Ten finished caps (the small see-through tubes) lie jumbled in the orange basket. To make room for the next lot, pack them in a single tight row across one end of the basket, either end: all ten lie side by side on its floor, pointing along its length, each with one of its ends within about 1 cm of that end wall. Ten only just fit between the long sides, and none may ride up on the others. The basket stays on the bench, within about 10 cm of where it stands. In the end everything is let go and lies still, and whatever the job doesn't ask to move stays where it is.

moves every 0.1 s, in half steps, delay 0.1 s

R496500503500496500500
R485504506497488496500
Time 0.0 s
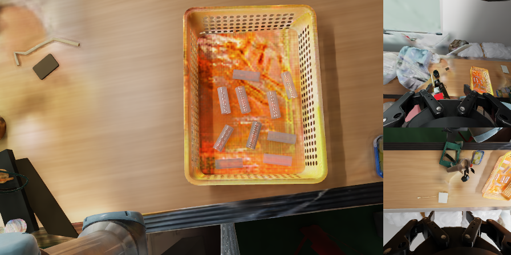C578 R634623312491587548401498486087 L377550242496588547599496516088

R469508515498472492500
R445514525495454488500
R420520534494436483500
R394526540492416477500
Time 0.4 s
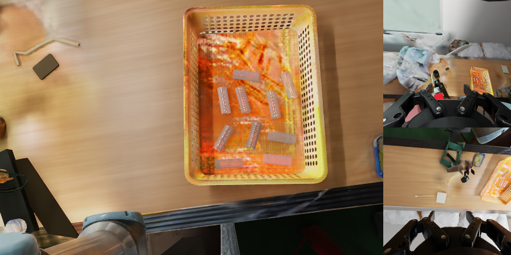C578 R631624314489588546403500476087 L377550242496588547599496516088

R366536545490398472500
R336544545491382467500
R308554543492368464500
R279564533493356462500
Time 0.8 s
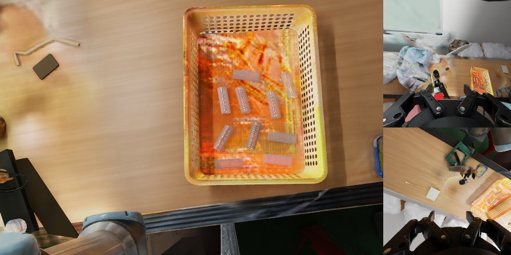C578 R616628319482591537420508440087 L377550242496588547599496516088

R252576519496344461500
R303560510498378471500
R285568492499374472500
R268578473500368470500
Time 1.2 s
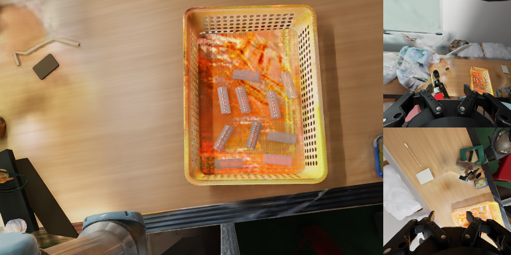C578 R590636322478595522469515406087 L377550242496588547599496516088

R238592450501352469500
R289574452500382475500
R275584429503374474500
R269590405503370474500
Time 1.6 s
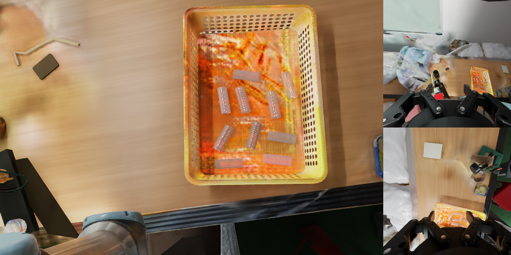C578 R562646318481598511525515404087 L377550242496588547599496516088

R316572419502398480500
R304582397502390480500
R302588375502386480500
R345570396501410485500
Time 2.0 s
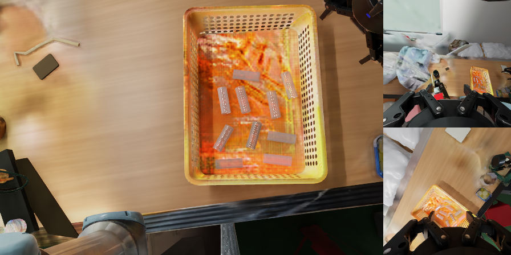C578 R537655308487599503567511427087 L377550242496588547599496516088

R339578377502404483500
R345580367502404483500
R348582357504404484500
R361578358503408486500
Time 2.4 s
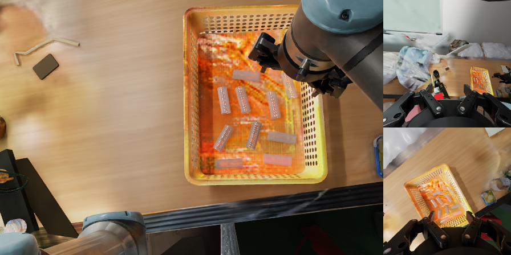C578 R518665293493600500591506460087 L377550242496588547599496516088

R385568373502422488500
R416550404503442490500
R446534436501462494500
R468518462502478496500
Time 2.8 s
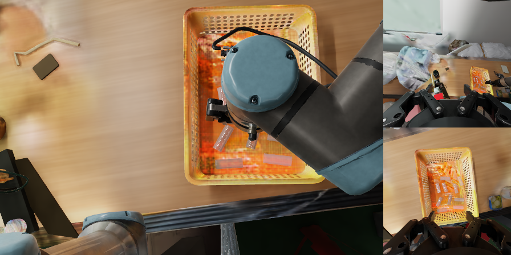C578 R503673278499600500600501492087 L377550242496588547599496516088

R483510481501490498500
R491504491
R495502497
hold
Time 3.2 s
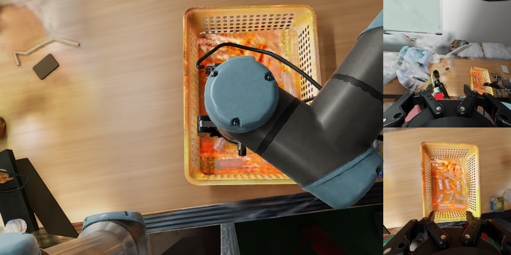C578 R500675275500600500600500499087 L377550242496588547599496516088

hold
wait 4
R502500501500500500460
R502498501500500500460
R502498501500500500460
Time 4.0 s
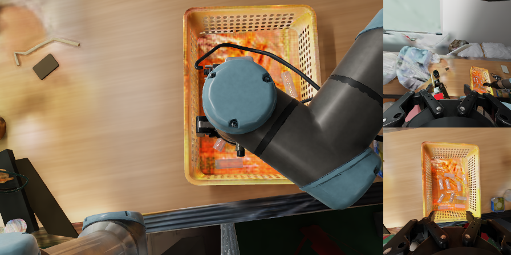C578 R500675274500600500600500499087 L377550242496588547599496516088

hold
R502498501500500500460
R501498498500500500470
R501498498500500500485
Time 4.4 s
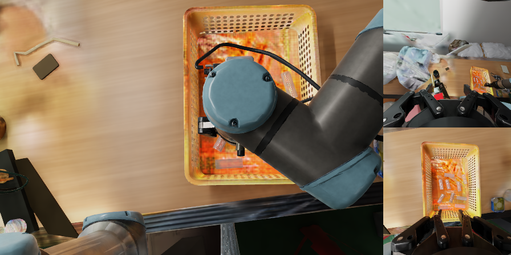C578 R500675275500600500600500499048 L377550242496588547599496516088

R501500498500500500487
R501500498500500500489
hold
hold
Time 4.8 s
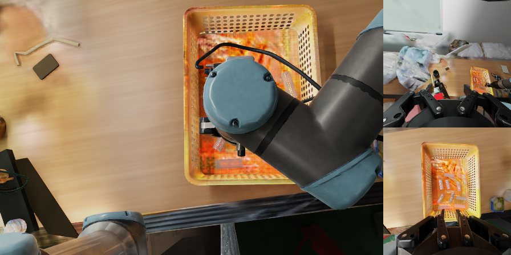C578 R500675275500600500600500499034 L377550242496588547599496516088

hold
R495512502500502500500
R482538504501510503500
R466574509503524506500
R450618511505538512500
R440654510505550516500
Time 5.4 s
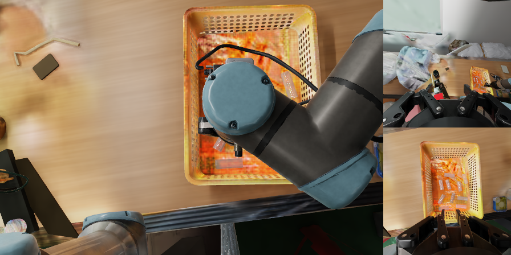C578 R499678275499600501600501495034 L377550242496588547599496516088

R435678506506558519500
R441686499505562521500
R449680493503560520500
R463658489501554519500
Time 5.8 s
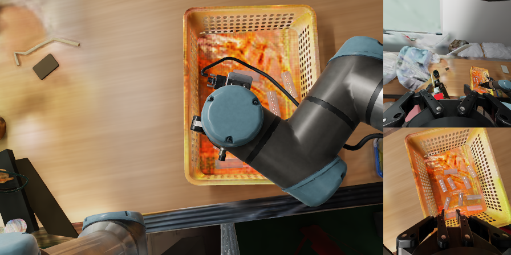C578 R491698276492600505596509473034 L377550242496588547599496516088

R474620488501542514500
R484580491501528510500
R490548492501516507500
R495526497501508503500
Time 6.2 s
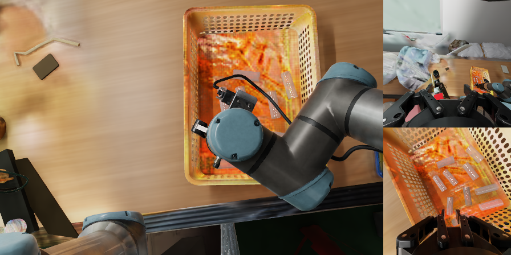C578 R488713275487599507588515455034 L377550242496588547599496516088

R496514498
R498508499
R500506500
hold
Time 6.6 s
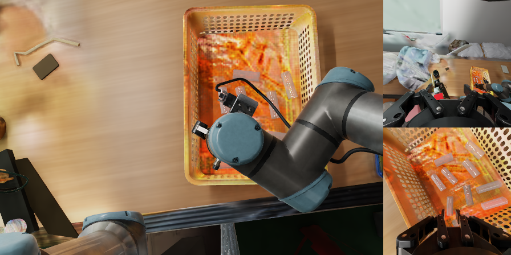C578 R487716275486599508587516453034 L377550242496588547599496516088

hold
hold
hold
hold
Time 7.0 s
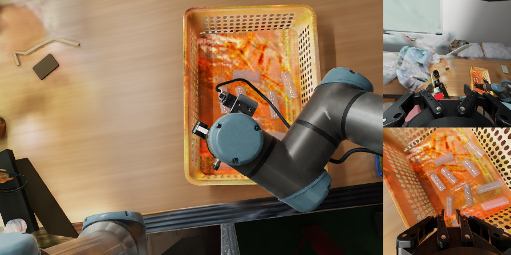C578 R487716275486599508587516453034 L377550242496588547599496516088

hold
R500508500
R499516502500502500500
R499526502
R496532503
R496534503
R496530503
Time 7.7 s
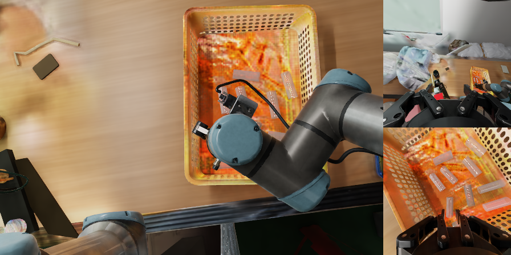C578 R487719275486599508587516453034 L377550242496588547599496516088

R496526503
R496520503499500502466
R497514501499500502466
R497510501500500500466
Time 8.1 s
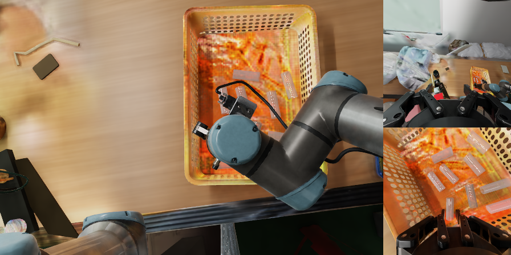C578 R487722275486599508587516453034 L377550242496588547599496516088

R499506502
R500502500500500500473
R500502500500500500479
R503490499500500500479
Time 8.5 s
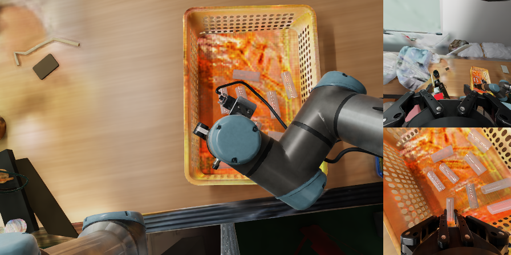C578 R486723275486599508587516453021 L377550242496588547599496516088

R503478499500500500479
R505466498
R506456497
R505454498
R503458499
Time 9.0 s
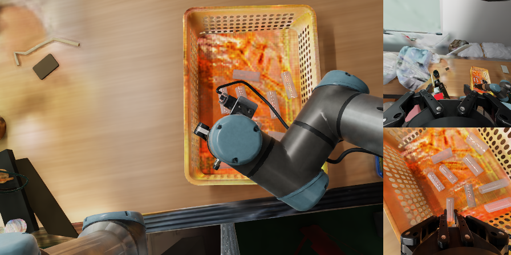C578 R487720275486599508587516453021 L377550242496588547599496516088

R502464501
R499474502
R499480502
R499488502
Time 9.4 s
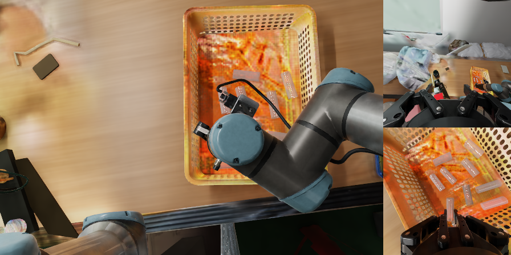C578 R488716274486599508587516453021 L377550242496588547599496516088

R499490502
R499492502
R499494502
R499494502
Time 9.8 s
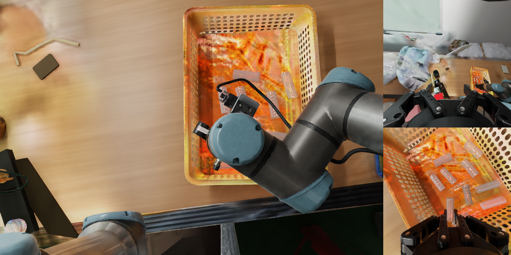C578 R488715274486599508587516453021 L377550242496588547599496516088

hold
hold
hold
hold
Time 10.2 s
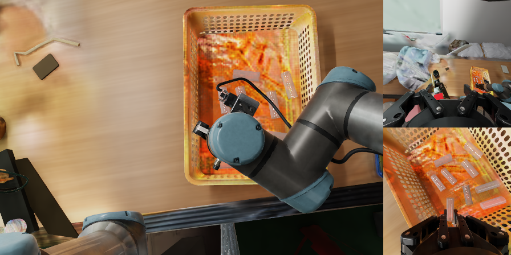C578 R487715274486599508587516453021 L377550242496588547599496516088

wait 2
R499502506
R493502526498492499490
R485500556497484501490
R479502589497472501490
R473502624498464504490
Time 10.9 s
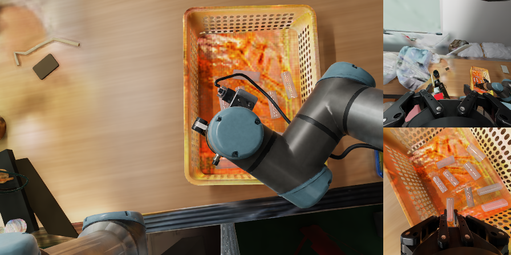C578 R487714278486599507588516455021 L377550242496588547599496516088

R473502654498456504490
R476502676499450506490
R482500691501446507490
R490502697501446510490
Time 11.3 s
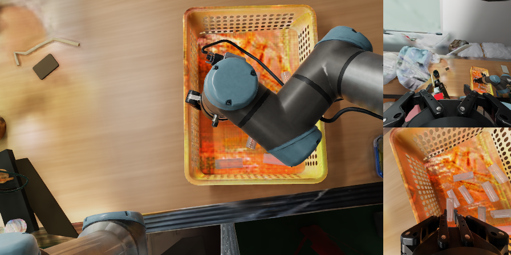C578 R483714295483598504594517471021 L377550242496588547599496516088

R497502692501448510490
R506502677503452511490
R508502651504460509490
R511504613503470506490
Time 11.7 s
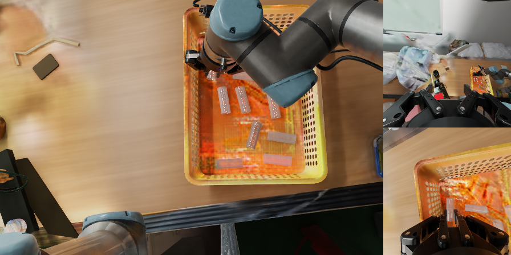C578 R482714318479598501597521492021 L377550242496588547599496516088

R508504573503480504490
R505504541501488503490
R503504520500494500490
R501504510
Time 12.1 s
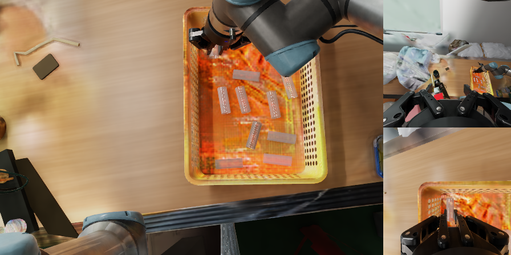C578 R483714328476597500597524502021 L377550242496588547599496516088

R501504503
R501504503
R500504500
hold
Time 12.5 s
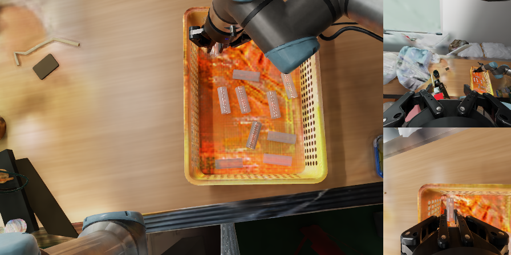C578 R483714329477597499597523503021 L377550242496588547599496516088

hold
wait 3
R498512499
R498522499
R496528498
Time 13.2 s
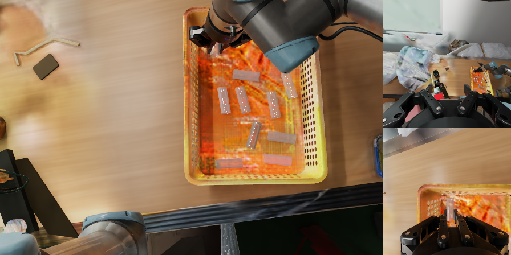C578 R483714329477597499597523503021 L377550242496588547599496516088

R496534498
R495534497
R494534499
R494528499
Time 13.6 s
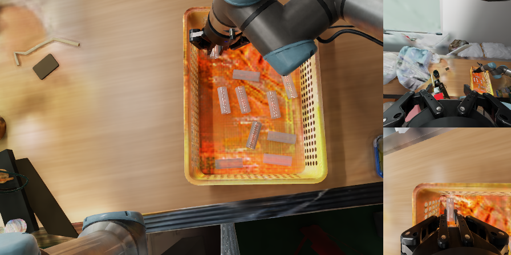C578 R483718329477597499597523503021 L377550242496588547599496516088

R494524499
R494520499
R496516498500500500514
R498512499500500500513
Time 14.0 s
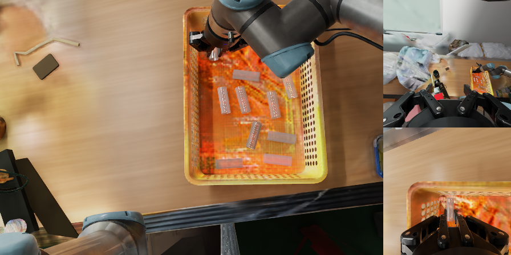C578 R482721329477597499597523503021 L377550242496588547599496516088

R498508499500500500513
R498504499500500500513
R501498498500500500513
R502490496
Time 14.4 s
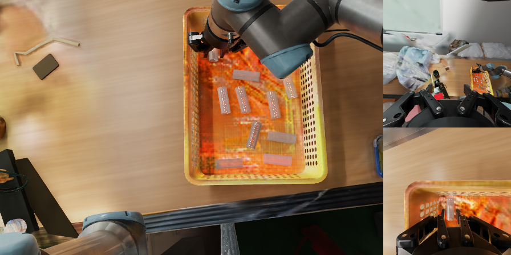C578 R482722329477597499597523503034 L377550242496588547599496516088

R506478497
R508466498
R510456499
R510456499
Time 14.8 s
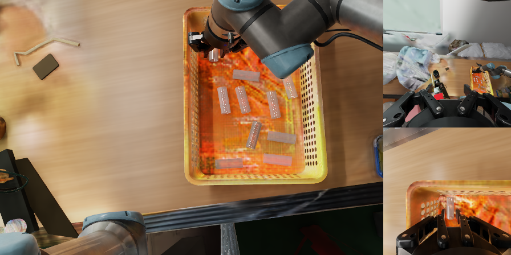C578 R482720329477597499597523502034 L377550242496588547599496516088

R509466500
R506476501
R504484500
R502490501
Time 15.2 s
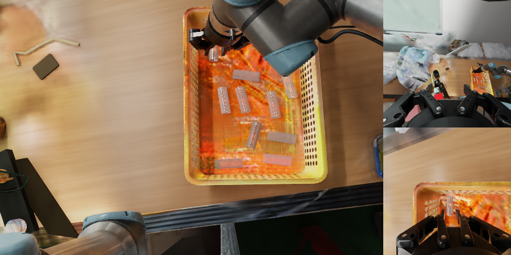C578 R483717329477597499597523502034 L377550242496588547599496516088

R502494501
hold
hold
hold
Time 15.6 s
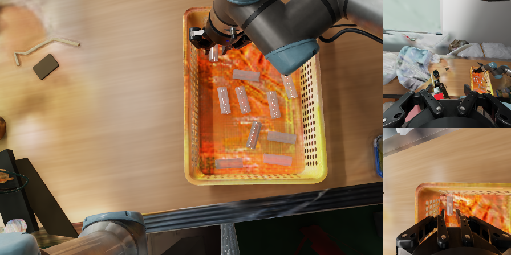C578 R484715329477597499597523503034 L377550242496588547599496516088

hold
R499502497500498500500
R504502497503492499500
R508502493504482497500
R517502489506472497500
R524500486510460494500
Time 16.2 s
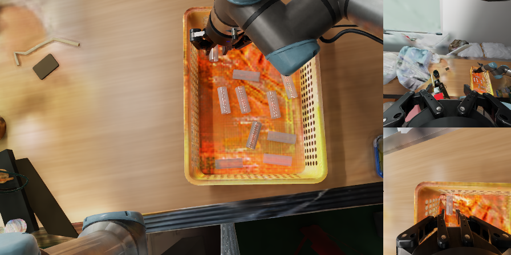C578 R484716328477597499597523506034 L377550242496588547599496516088

R531502481512448491500
R538502477513438489500
R544502474514428487500
R549502470514422487500
